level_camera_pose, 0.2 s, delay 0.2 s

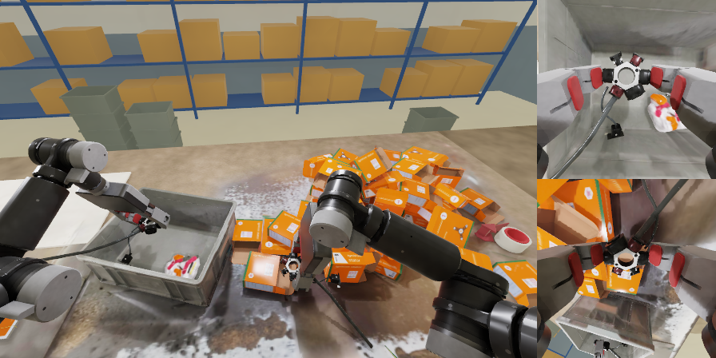R 88 672 393, -11 98 19, -7 18 -98, 71. L -416 639 547, 7 93 36, 98 0 -19, 74. Base. Camera 768, 0 63 78, 100 0 0
R522668348489598519493518402071 L396660387507593536598500481074 B500500500

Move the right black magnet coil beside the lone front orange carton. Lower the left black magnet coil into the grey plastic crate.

R522668348489598519493518402066 L396674390506593536598500481066
